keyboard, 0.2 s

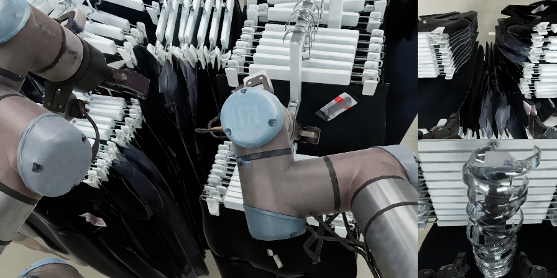R 46 633 493, 19 82 54, -94 0 33, 71. L -240 493 521, 17 88 45, -94 1 34, 88. Camera 1860, -13 78 61, 99 17 0

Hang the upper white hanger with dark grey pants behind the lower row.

R> s1 x1
